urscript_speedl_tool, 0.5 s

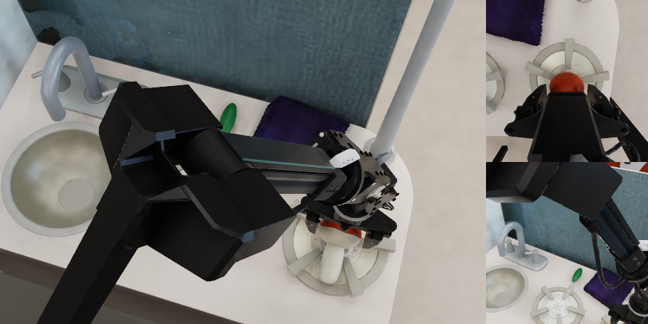R 113 662 238, 3 100 6, 95 -1 -30, 56. Camera 721, 0 90 44, 100 0 0

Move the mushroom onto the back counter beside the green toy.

speedl(in_tool([0.000, 0.000, 0.020, 0.00, 0.00, -0.01]), a=5)
rq_move(185)
